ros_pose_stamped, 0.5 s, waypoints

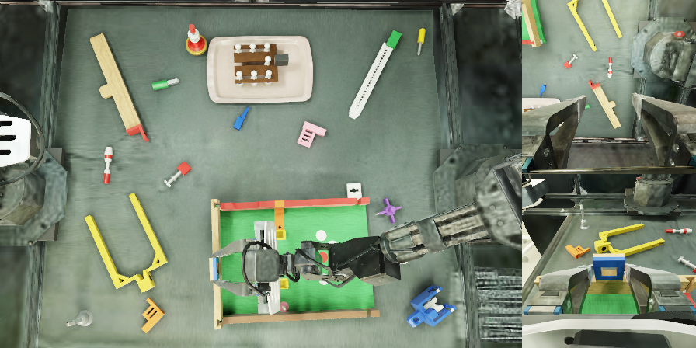R -143 59 96, -5 93 -37, 100 5 -1, 38. L 1 295 337, 0 -1 -100, -2 100 -1, 51. Camera -116 -4 858, 18 -2 -98, 0 -100 2
right_pose: {position: {x: -0.1429, y: 0.0588, z: 0.0960}, orientation: {x: -0.572, y: -0.598, z: -0.385, w: 0.410}}
right_gripper: {position: 0.0379}
left_pose: {position: {x: 0.0013, y: 0.2951, z: 0.3370}, orientation: {x: 0.008, y: -1.000, z: 0.006, w: 0.001}}
left_gripper: {position: 0.0508}

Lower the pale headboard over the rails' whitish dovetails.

right_pose: {position: {x: -0.1415, y: 0.0566, z: 0.0955}, orientation: {x: -0.578, y: -0.603, z: -0.374, w: 0.403}}
right_gripper: {position: 0.0000}
left_pose: {position: {x: 0.0018, y: 0.2951, z: 0.3368}, orientation: {x: 0.007, y: -1.000, z: 0.004, w: 0.001}}
